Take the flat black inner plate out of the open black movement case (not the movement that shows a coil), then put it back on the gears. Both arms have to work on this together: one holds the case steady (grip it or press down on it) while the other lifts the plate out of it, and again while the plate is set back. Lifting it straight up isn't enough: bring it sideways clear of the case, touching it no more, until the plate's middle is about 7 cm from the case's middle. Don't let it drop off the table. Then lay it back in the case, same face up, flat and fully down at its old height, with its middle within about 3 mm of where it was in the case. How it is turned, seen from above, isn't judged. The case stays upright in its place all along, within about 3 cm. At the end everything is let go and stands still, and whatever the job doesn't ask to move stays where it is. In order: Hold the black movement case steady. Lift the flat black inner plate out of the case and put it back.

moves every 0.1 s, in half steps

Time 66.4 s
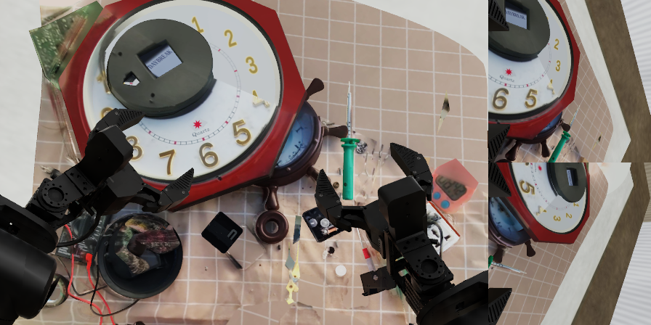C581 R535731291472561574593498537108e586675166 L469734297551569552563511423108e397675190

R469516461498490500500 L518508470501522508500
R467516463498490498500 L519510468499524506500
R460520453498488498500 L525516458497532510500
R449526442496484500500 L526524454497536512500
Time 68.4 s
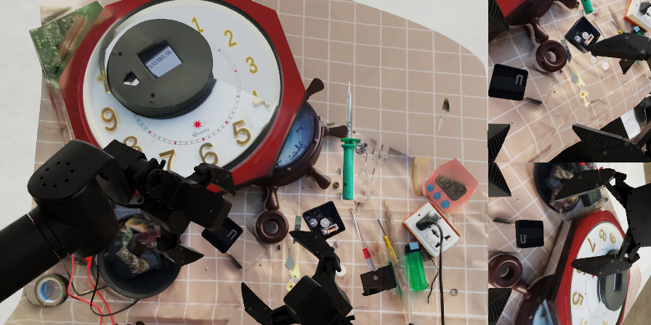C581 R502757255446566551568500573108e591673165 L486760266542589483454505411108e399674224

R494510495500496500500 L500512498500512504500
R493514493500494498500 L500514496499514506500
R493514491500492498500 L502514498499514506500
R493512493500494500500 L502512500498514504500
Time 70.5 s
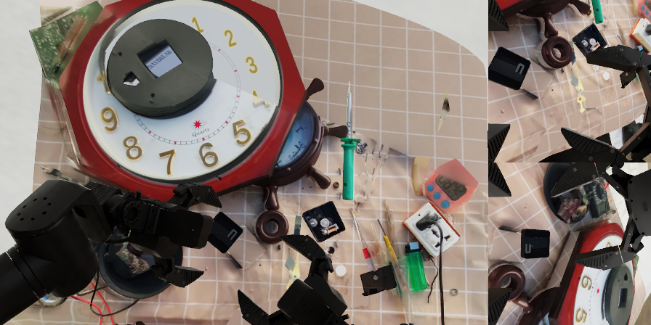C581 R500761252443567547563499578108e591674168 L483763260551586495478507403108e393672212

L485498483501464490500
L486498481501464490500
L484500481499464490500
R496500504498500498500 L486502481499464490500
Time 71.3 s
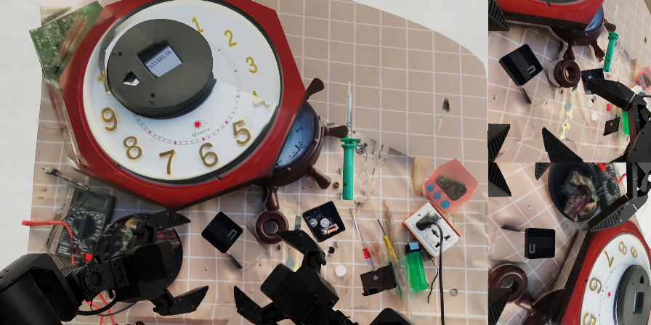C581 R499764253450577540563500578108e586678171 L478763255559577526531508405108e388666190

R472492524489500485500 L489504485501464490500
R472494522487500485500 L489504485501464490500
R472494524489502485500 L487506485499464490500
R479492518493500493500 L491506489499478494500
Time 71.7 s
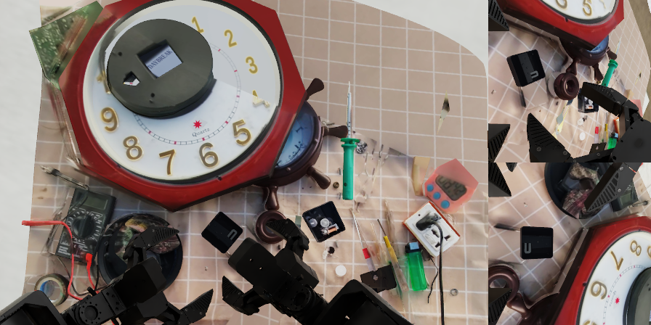C581 R495764256460585533563500578108e576683179 L477763253557572540553506415108e390665180

R481494516493500493500 L489506491500482496500
R489502511491502489500 L490504497501476494500
R479496514493500493500 L491506491499476494500
R485498513491500491500e470512549 L491508491499476494500
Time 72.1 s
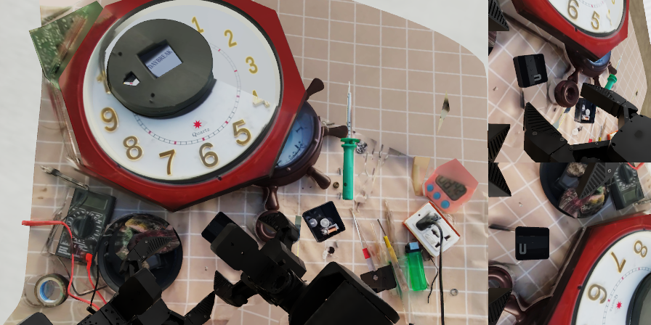C581 R493765258466590527563500578108e570686185 L476764252553569549566503425108e393665174

R487500513489500487500e463512555 L490506495499472492500
R485496517493500491500 L491506493499478494500
R487496513495500492500 L492506495500484496500
R493500507495500492500 L492504499500484496500
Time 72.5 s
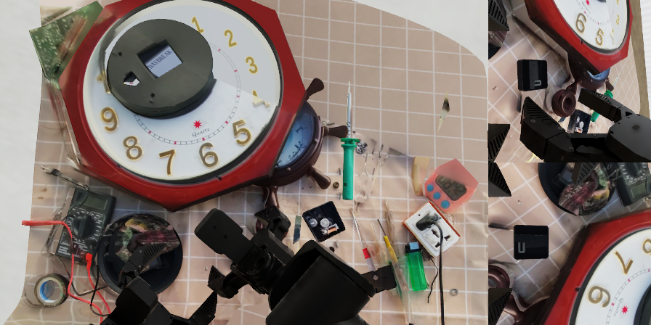C581 R492765259473594522563500578108e564688193 L475764251548567557576500435108e397665168

R492498505 L494504497500490498500
R494498503 L496502498
L494502501
L496500500
L496500500
L496500502
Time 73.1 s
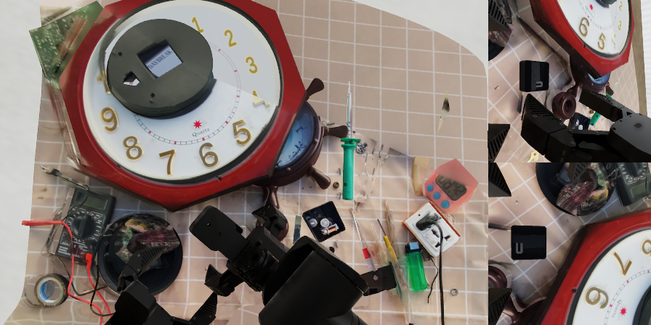C581 R491765260474594521563500578108e562688194 L474765251547566558578499437108e398665167

hold
hold
hold
hold
R499498506498500502460 L509506511500500500460
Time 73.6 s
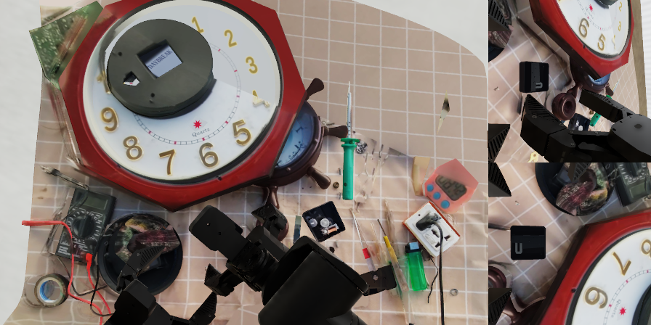C581 R491765260474594521563500578106e562688195 L474765251547567558578500437106e399666167

R495498512498500502460 L518512523500500500460
R488500525496502502460 L529524534500500500463
R483502532496502504460 L531534535500500500478
R490500525498500504460 L522522522500500498493
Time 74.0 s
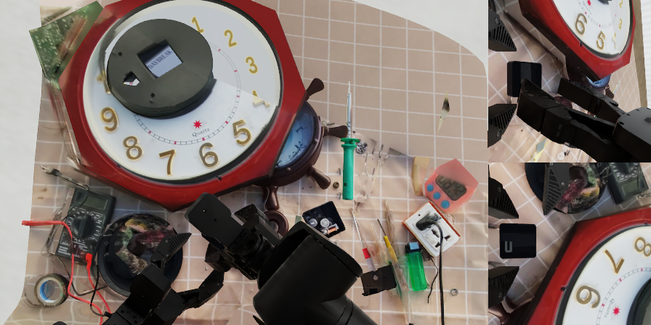C581 R488765264472594519563503577057e560688198 L479769257546566559578500438068e403671170

R493510515496500502460e504500526 L513516511
R489520507494500503460 L511516509
R497518510498500502473 L515518511
R498512504498500502486 L513520511
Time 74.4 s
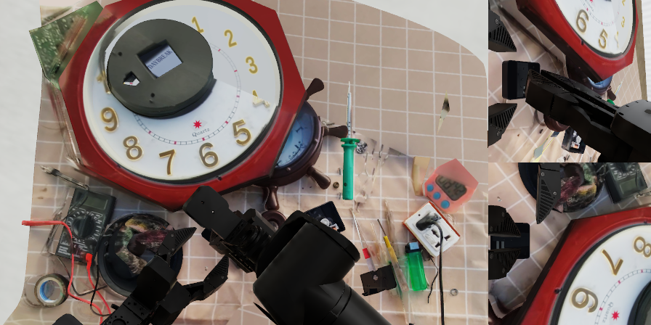C581 R486768265470594517563506578014e560688202 L480772260547566558578500438067e406674172

R502514500498500502495 L510516505
R504518500 L506512503
R502518502 L506506499500502500477
R500516502e510498519 L506502499500502500477
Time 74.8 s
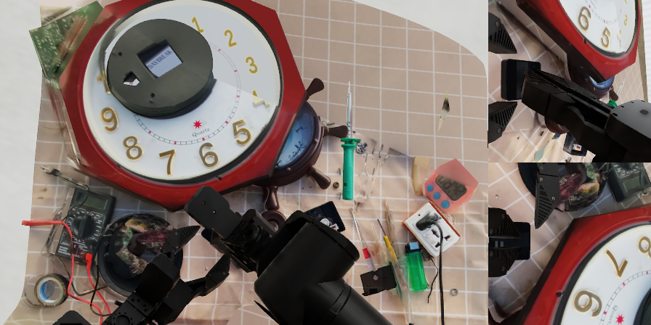C581 R486771265470594516563507577012e560688202 L481774261547566558578500437059e407676173

R498508504e512498521 L506500497500500500482
R503506510 L504500498500500500489
R500508504 L504500498498500500489
R504510498 L504500498498500498489
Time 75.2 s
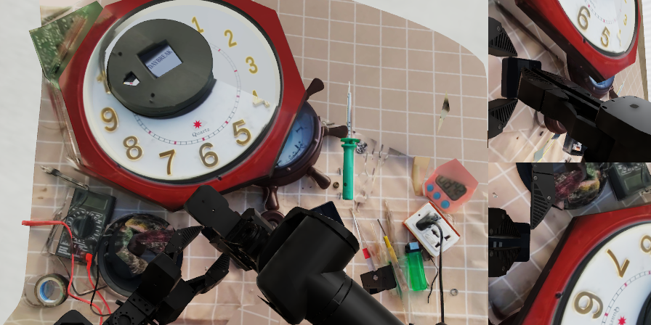C581 R486772265470594516563507577012e562688205 L481774261546567558578500437055e408676173

R508510495 L504502498
R509510493e519498508 L500502498
R507508493e517498511
R507506493
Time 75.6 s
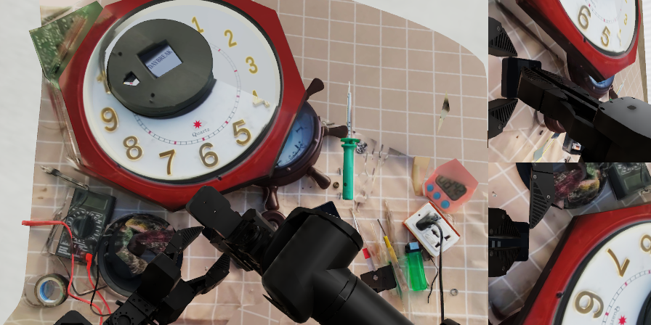C581 R486773266469593517563507577011e563688205 L481774260547566558578500438055e408676173

R508506495
R508506495
R507506493
R506506496
R506506496
R506506496
R506506496
R506506496
R506506496
R506506496
R506506496
R510506499498504498500
R516506503498508498500
R519506508498506498500
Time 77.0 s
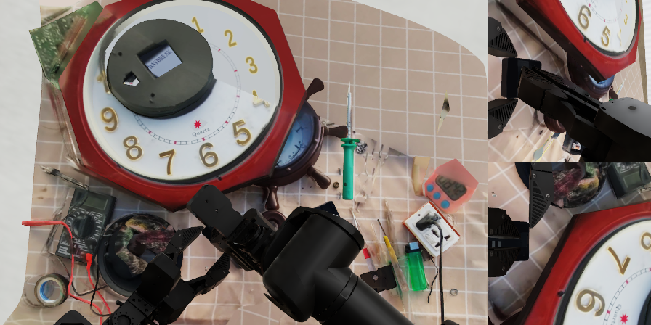C581 R486773266469593517564508576011e563688205 L481774260547566558578500438055e408676173

R523506512
R525506514
R528506518e522496520
R528506520502504496489e524496522
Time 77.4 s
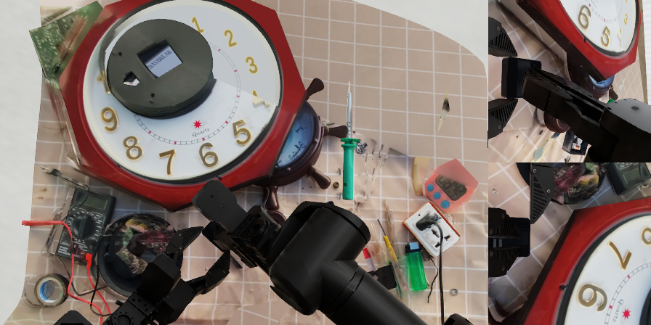C581 R488773267468593516565509576010e565687207 L481774260547566558578499438055e408676173

R528504522504502496489
R517502515502500496493
R507500507
R504496506
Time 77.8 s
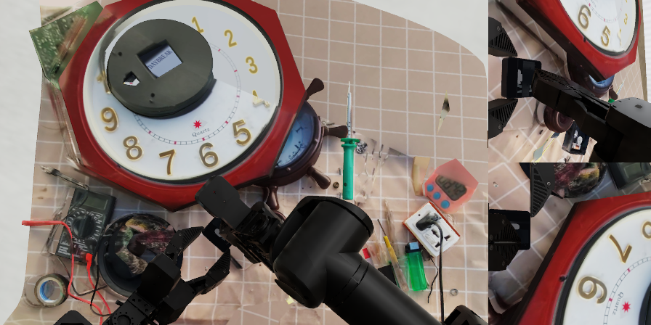C581 R489773268470594516565508576000e566687209 L481774260547566558578499437055e408676173

R502492504
R502488502506502497500
R498486500508502495500e506500501
R491490493506502496522e504500504
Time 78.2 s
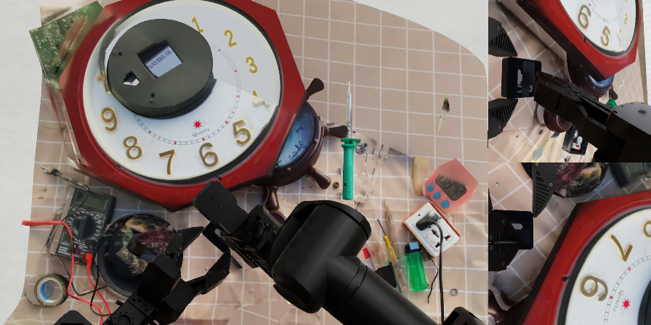C581 R490772267473594519566504575001e566687208 L481774260547566558578499437055e408676173

R489492493506500497522
R485494493506500499519
R483494489504498500508
R485494493
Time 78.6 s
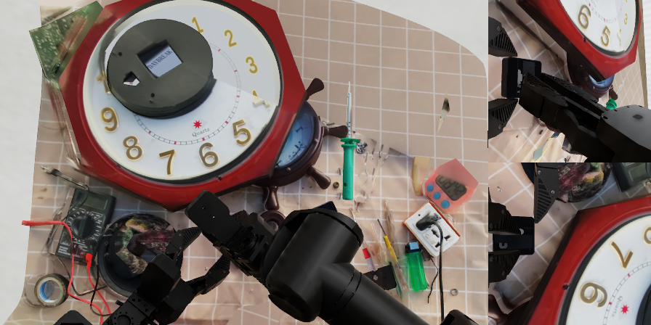C581 R489771265475594522566500576021e566687208 L481774260547566558578499437055e408676173

R490494501
R494496503
R494494503
R494494503
R494496503
R496498502
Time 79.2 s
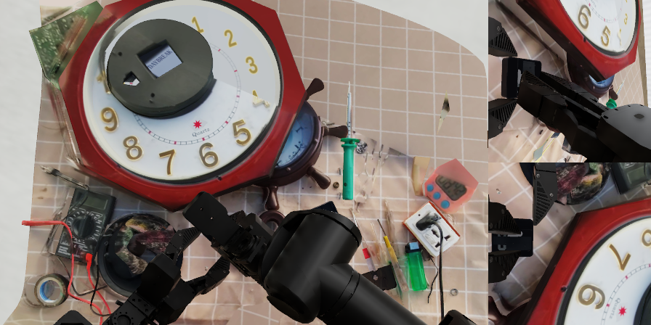C581 R488771265475594522565500576022e566687208 L481774260547566558578499437055e408676173

R496498502
hold
hold
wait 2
R500506502
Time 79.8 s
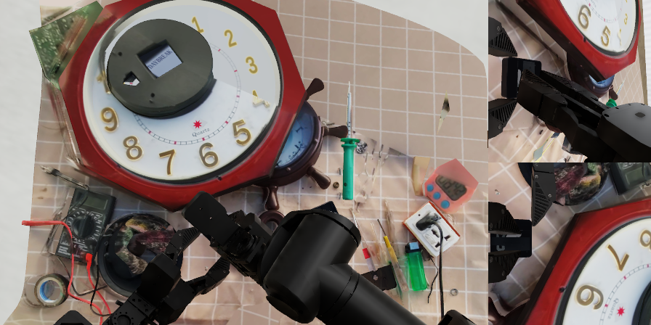C581 R488771266474594522565500576022e566687208 L481774260547566558578499437055e408676173

R500512502
R502516498
R504514498
R506510496
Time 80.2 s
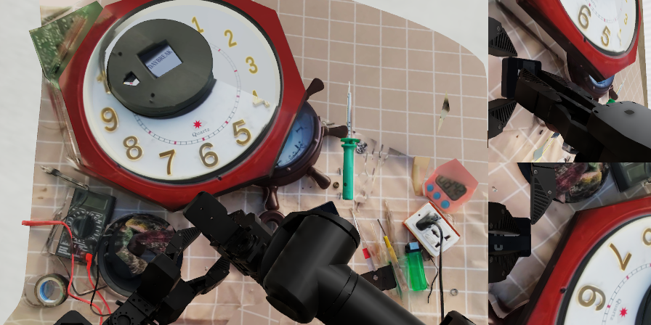C581 R487773266474594523566500575022e566687208 L481774260547566558578499438055e408676173

R507508493e513496513
R507508493500500498495e513498513
R507508493498500498495
R505508494498500498494
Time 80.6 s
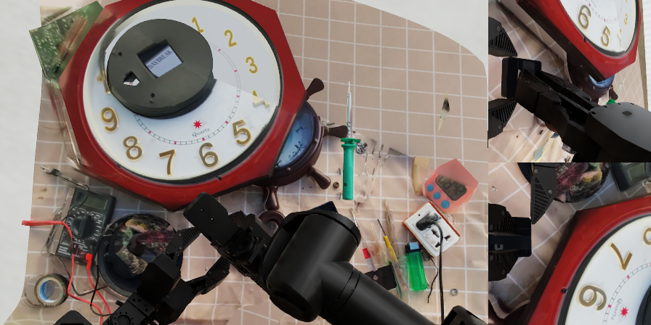C581 R488773266474594523566500575019e567687209 L481774260547566558578499438055e408676173

R505506494498498498494
R505506494498498498495
R506504496498500498495
R502496498498500498507
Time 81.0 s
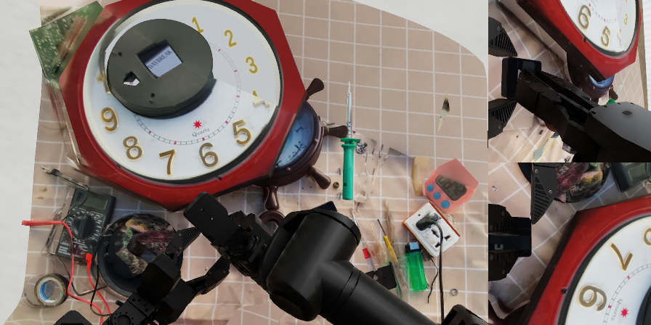C581 R488773266474594523566500575018e567687210 L482774260547566558578499437055e408676173

R498490500
R496482502
R494476503 L498500504
R498474502 L496500504
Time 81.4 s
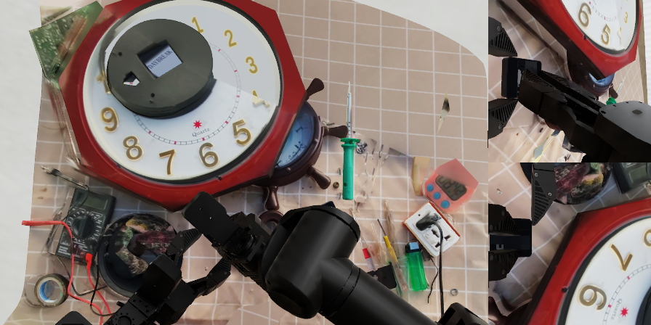C581 R488771265476595521565500576018e567687210 L482774260547566558578499437055e408676173

R502474498e519496506 L496500504
R517470487e538496495 L496500504
R532470479
R521480482
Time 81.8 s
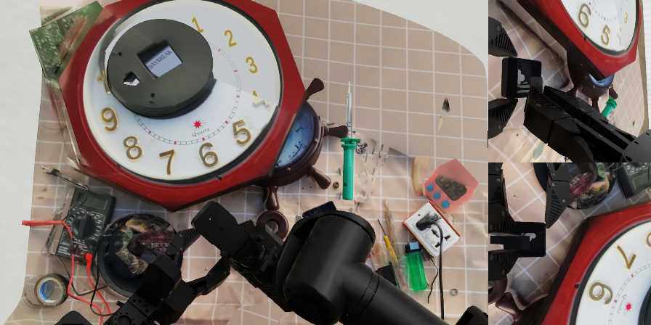C581 R492767260475595521565500576018e573686208 L482774260547566558578499437055e408676173

R518490480
R521490482
R522494478e539492489
R517492485e534492495
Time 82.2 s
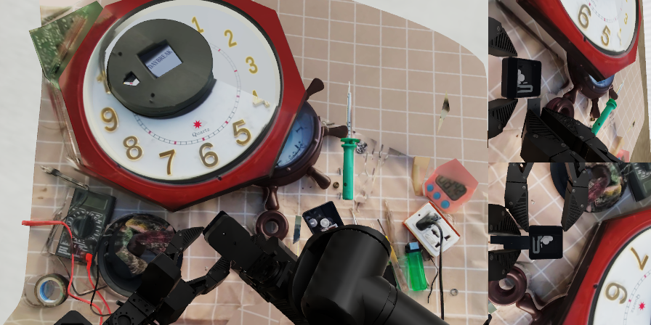C581 R497766255475595521566500575018e578685204 L482774260547566558578499437055e408676173

R511494493
R506492496
R503494492
R505494492
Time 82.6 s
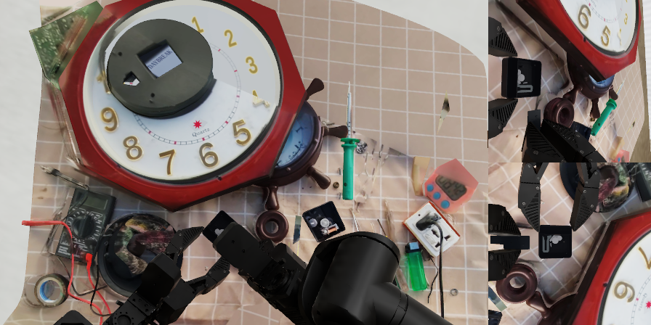C581 R500766253476595521566500575018e581685203 L482774260547566558578499438055e408676173

R503494494
R503494494
R504494496
R500494500e514496505
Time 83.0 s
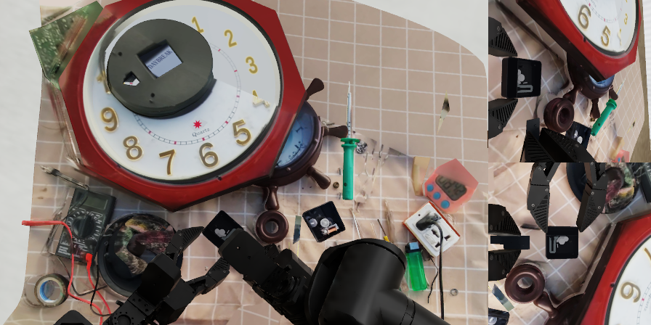C581 R501766251475595521566500575018e583684202 L481774260547566558578499437055e408676173

R494494504e509496507
R495494508
R495494508
R495494508
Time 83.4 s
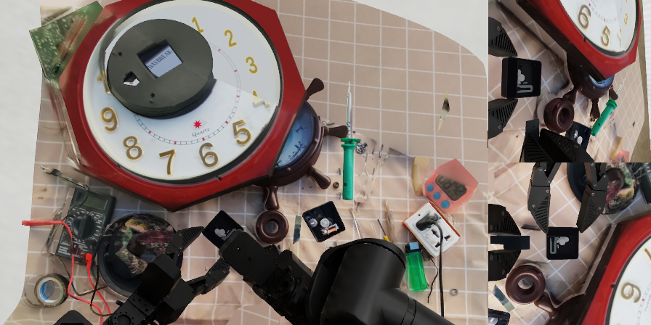C581 R501766251475595521566500575018e584684203 L481774260547566558578499438055e408676173

R495494506
R496496504
R498496502
hold
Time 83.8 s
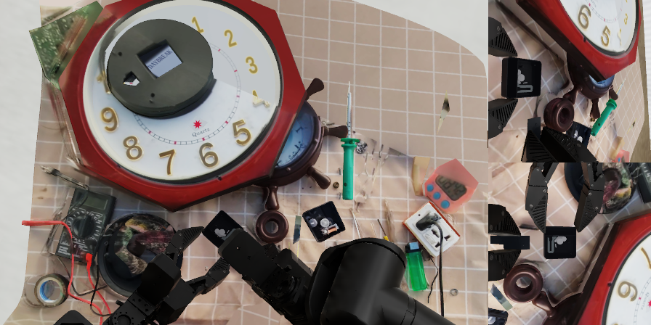C581 R501765252475594522566500575018e584684203 L481774260547566558578499438055e408676173

hold
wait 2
R483500517504500504500
R469500535507500507500
R459500542507500507500
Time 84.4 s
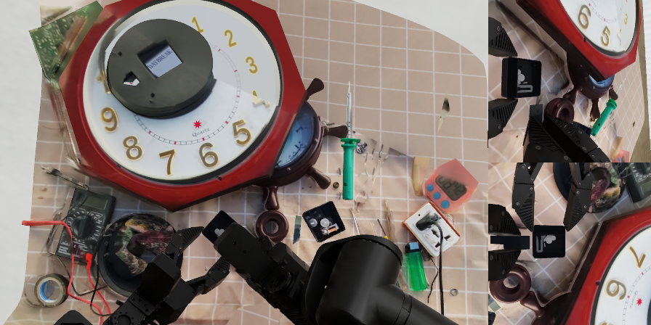C581 R497765256472593525566500575018e583684205 L481774260547566558578499438055e408676173

R460500544507500507500
R456508544507500509500
R456516544509498509500
R468524529506498505500
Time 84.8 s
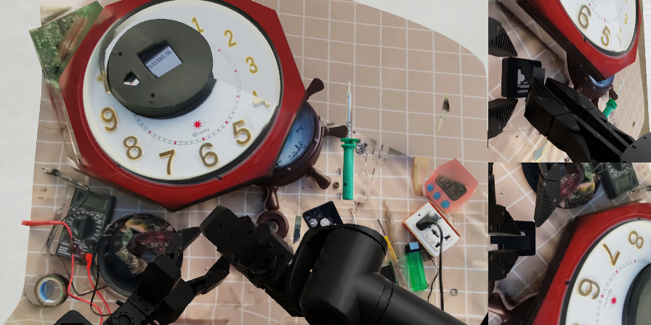C581 R489767265466589529566500575018e579685209 L481774260547566558578499438055e408676173

R481526516
R494524504
R496518502
R502512496
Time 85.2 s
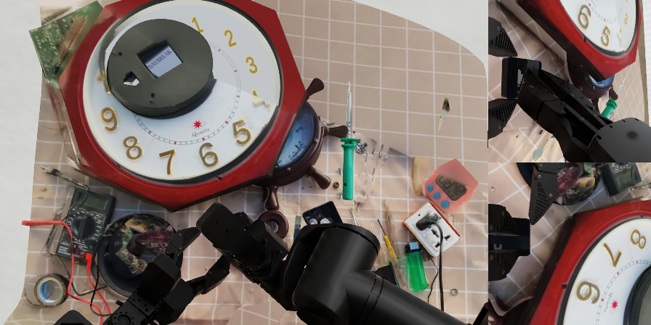C581 R488771266466589530566500575018e577685211 L481774260547566558578499438055e408676173

R505506492498500498500
R505506494493500493500
R504508496489500489500
R500508498489500487500
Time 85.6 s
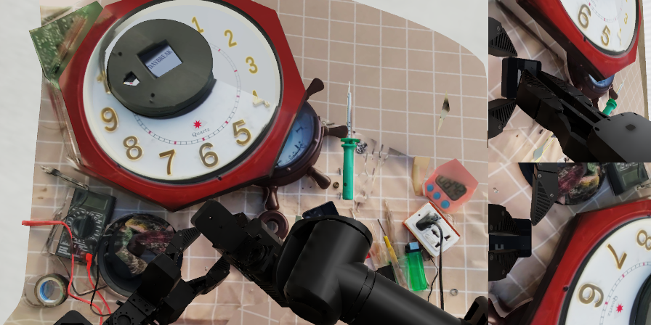C581 R488772265470592526566500575018e574685212 L482774260547566558578499437055e408676173

R500510500489500487500
R498508502493500493514
R500506504498500498507
R498502502487500511500
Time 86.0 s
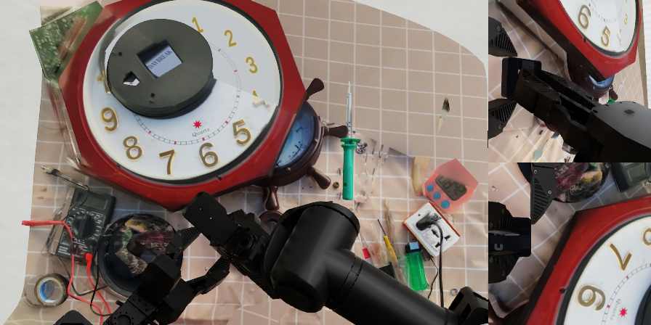C581 R487773266473594521566502575022e570685215 L481774260547566558578500438055e408676173

R496502498474500520500
R496500498472500522509
R496500496474500522509e525484536
R489502491483500513508e514490523
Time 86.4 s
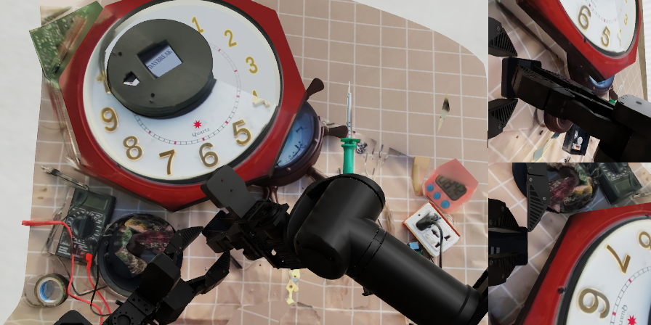C581 R485772265458591504563526573029e574683221 L481774260547566558578500438055e408676173

R491504493494500503500
R485502487
R487502487
R497498494
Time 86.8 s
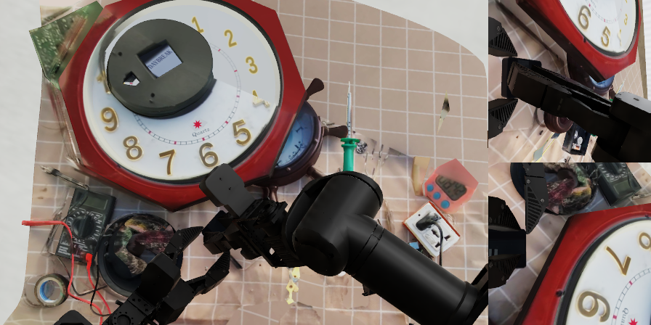C581 R484772264458591503563527573032e574683221 L481774260547566558578500438055e408676173

R504492500502500498500
R512484501509500493500
R516480499515500487500
R527468484519500482500
